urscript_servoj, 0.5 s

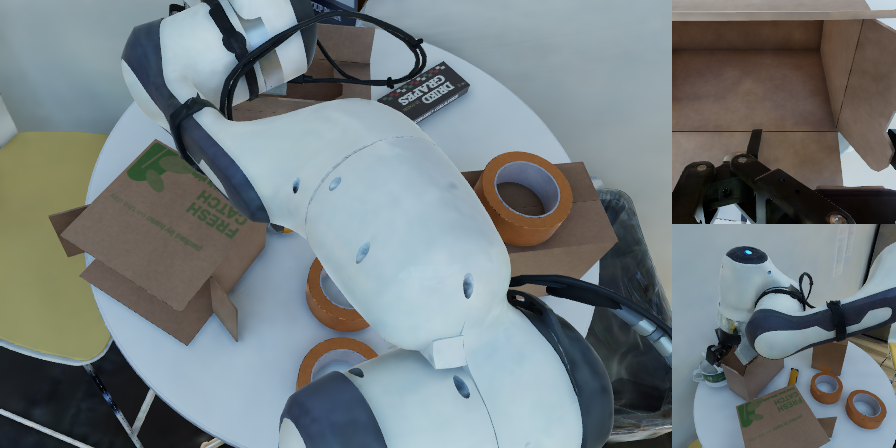R joints 10 37 9 -71 -20 132 29, 812 196 164, 44 -5 -90, 9 100 -1, 87. Camera 152 183 824, 50 -14 -85, -7 -99 12
servoj([0.1674, 0.6389, 0.1537, -1.2407, -0.3434, 2.2959, 0.4999])
rq_move(1)

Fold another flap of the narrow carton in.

servoj([0.0591, 0.5371, 0.1835, -1.4260, -0.2976, 2.3980, 0.3975])
rq_move(0)
